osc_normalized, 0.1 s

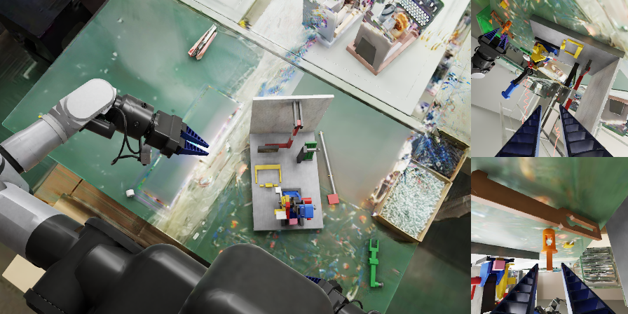R 170 -135 59, 11 70 -70, -99 16 0, 34. L 316 240 229, 19 -83 -52, 72 48 -50, 27. Camera 118 25 1130, 24 15 -96, 53 -85 0

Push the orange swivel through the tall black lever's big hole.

[0.000, 0.007, -0.008, 0.000, 0.000, 0.000, 0.43, 0.000, 0.000, 0.000, 0.000, 0.000, 0.000, 0.46]
